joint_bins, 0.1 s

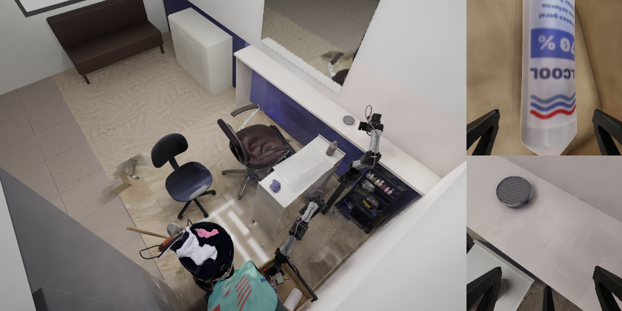R joints -55 64 80 -66 0 0, 158 -459 592, 37 -53 -76, -82 -57 -1, 88. L joints 106 168 109 1 -9 -56, -184 787 91, -30 47 -83, 34 87 37, 89. Camera -263 1209 2139, 45 -35 -82, -61 -79 0

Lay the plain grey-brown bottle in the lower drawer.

128 128 128 128 128 128 255 117 110 107 128 120 131 254
